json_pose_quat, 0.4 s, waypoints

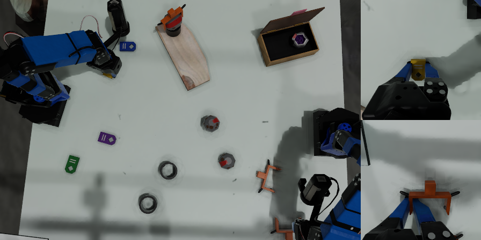R -209 -267 20, 1 0 -100, -13 99 -1, 4. L 98 202 19, -1 2 -100, 29 96 1, 22. Camera -118 1 722, 16 2 -99, 12 -99 0
{"right": {"position": [-0.209, -0.267, 0.020], "rotation": [0.007, -0.064, 0.998, -0.003], "gripper": 0.004}, "left": {"position": [0.098, 0.202, 0.019], "rotation": [0.008, -0.147, -0.989, -0.008], "gripper": 0.022}}

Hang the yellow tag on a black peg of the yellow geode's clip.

{"right": {"position": [-0.209, -0.261, 0.050], "rotation": [-0.004, -0.074, 0.997, 0.000], "gripper": 0.000}, "left": {"position": [0.104, 0.195, 0.046], "rotation": [-0.009, -0.161, -0.987, 0.008], "gripper": 0.000}}
